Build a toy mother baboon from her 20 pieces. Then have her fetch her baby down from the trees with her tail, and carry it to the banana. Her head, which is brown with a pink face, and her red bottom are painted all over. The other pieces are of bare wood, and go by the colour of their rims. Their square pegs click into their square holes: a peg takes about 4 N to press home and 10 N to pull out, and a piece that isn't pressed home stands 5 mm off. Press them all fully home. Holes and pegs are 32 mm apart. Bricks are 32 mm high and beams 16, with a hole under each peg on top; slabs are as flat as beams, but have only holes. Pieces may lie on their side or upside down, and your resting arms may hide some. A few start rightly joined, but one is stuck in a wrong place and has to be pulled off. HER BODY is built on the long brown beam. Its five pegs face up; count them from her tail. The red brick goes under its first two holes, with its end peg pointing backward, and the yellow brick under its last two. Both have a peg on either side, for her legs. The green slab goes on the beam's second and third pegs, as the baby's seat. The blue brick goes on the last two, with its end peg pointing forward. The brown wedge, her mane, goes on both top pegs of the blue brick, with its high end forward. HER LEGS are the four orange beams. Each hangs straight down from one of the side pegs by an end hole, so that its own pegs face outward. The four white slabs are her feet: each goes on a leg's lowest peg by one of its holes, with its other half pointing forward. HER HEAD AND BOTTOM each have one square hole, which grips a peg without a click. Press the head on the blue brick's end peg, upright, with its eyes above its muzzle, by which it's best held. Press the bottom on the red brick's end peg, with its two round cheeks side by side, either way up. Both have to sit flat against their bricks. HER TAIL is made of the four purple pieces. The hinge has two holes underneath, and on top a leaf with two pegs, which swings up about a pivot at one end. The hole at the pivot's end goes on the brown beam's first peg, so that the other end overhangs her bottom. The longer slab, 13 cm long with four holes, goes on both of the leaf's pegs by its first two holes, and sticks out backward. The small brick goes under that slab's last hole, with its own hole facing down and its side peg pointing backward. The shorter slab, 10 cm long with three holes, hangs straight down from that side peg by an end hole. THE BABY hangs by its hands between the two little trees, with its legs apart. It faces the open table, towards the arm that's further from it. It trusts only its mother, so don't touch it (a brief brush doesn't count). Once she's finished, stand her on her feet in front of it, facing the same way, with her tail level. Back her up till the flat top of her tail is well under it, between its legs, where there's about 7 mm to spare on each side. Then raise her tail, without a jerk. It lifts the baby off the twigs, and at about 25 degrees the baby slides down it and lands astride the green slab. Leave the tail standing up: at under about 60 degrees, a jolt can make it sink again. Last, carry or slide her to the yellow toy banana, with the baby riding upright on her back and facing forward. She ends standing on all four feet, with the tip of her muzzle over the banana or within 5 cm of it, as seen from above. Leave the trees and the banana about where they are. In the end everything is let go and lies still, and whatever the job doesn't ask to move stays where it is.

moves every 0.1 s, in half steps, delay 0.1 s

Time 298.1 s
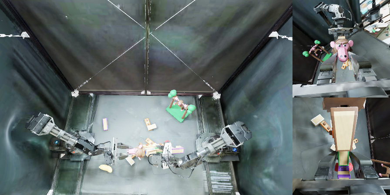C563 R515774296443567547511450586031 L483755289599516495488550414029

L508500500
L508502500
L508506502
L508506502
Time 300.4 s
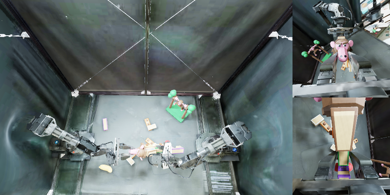C563 R515774296443567547511450586031 L486756289599516496488550414029

R495496497499498502490 L505502505
R491494496 L504504507502498501490
R490492491497496503490 L506504510
R489492493497496503490 L506506510
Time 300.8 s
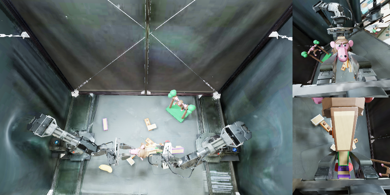C563 R515774296443568547511450586031 L486756289599516496488550414029

R487492493 L508504510
R489490493 L508506510
R490490491 L507506512499496502490
R489490493499496504490 L505504512
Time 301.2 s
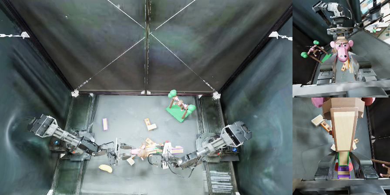C563 R515774296443568546511451586031 L487756289599516495488550414029

R489488493501496504490 L505504514
R489488493 L503506513
R489490493 L503506513
R493492496501498502490 L502504509
R498496499502498501490 L498502506500498500490
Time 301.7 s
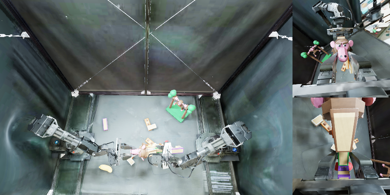C563 R515774296443568546512451586031 L488756289599516496488550414029

L499502504
R499498498 L499502504
R497496497 L499502504
R497496495 L499502504
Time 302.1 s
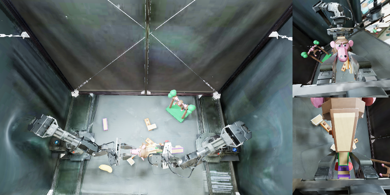C563 R515774296443568547512450586031 L488756290599516496488550414029

R497496495 L499502504
R497496497 L499504504
R497496497
R497498497 L499502502
R497496497 L499504504
R497496497 L499502502502500501523
R497498497 L499504502502500501523
L499504502500500500519
L497504495
